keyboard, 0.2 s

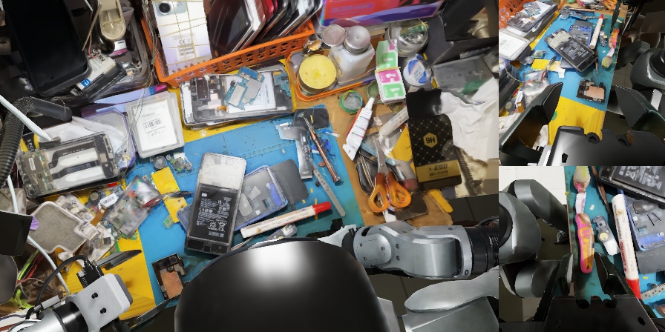R 90 694 -12, -53 84 -9, -17 0 98, 31. L -144 632 -45, 68 61 40, 51 0 -86, 76. Camera 707, 0 98 19, 100 0 0

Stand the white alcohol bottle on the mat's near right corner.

R> r3 w1
